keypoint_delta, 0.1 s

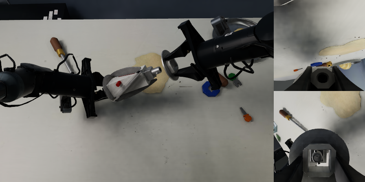R 91 447 326, -66 71 24, 52 67 -53, 39. L -74 574 328, 75 62 24, -15 -18 97, 26. Camera 640, 0 87 49, 100 0 0

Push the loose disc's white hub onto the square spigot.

R498495496516523475474471517 L500500500504505475496495525
